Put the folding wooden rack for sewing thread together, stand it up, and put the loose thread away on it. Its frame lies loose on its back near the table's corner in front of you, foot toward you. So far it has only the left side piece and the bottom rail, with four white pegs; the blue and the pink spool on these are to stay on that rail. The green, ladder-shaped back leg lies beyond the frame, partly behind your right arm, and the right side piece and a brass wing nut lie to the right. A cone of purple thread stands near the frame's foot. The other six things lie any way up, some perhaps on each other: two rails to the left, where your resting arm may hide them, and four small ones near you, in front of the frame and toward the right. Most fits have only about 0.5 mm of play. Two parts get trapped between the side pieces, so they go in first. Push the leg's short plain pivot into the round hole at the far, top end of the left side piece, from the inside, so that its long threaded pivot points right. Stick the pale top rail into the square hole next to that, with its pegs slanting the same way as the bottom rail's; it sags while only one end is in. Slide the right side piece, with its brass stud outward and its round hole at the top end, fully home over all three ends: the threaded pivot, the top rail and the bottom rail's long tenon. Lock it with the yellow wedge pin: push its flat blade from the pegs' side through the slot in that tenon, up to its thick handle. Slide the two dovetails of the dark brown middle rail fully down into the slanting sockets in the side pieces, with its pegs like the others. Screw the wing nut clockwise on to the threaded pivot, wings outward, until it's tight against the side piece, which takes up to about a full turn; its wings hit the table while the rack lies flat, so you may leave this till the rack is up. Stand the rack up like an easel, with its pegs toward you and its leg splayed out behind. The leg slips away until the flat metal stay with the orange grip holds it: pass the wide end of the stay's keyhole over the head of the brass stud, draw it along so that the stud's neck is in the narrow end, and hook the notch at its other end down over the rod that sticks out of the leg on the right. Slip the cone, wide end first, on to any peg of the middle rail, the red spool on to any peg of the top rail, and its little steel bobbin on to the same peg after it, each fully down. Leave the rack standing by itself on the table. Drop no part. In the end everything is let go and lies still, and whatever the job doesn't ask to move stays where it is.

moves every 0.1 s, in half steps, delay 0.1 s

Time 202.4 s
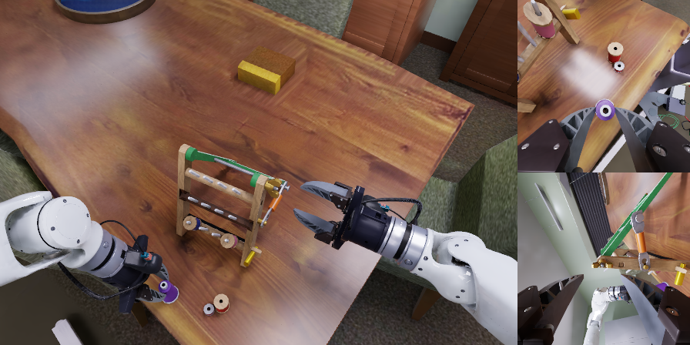C554 R518645342411499545486596475057e608608243 L451691314542591498496500400028e376586261

L499500498500500500473
L499502498500500500473
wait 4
L500470500
L500440500
L504422507
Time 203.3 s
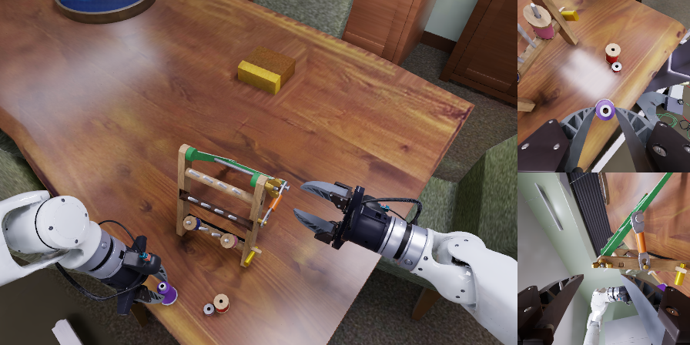C554 R518645342411499545486596475057e608608243 L451690313541591498496499400028e376586260

L502422506
L510414530511498494490
L519404557520496489490
L522400567523494488490
